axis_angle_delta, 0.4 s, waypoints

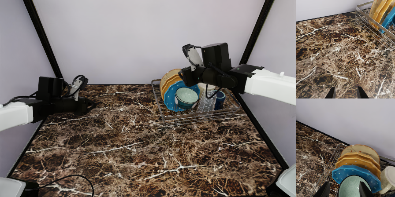R 406 -139 306, 84 35 -42, 44 -89 13, 42. L 348 255 185, 64 -53 -55, -52 -83 19, 31. Camera -179 20 667, 76 -1 -65, -1 -100 0

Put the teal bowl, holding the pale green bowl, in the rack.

right position: 0.1 0.1 -0.6; rotation: -0.64 0.77 0.04 0.8; gripper: 4.2
left position: 0.0 0.0 0.0; gripper: 3.2
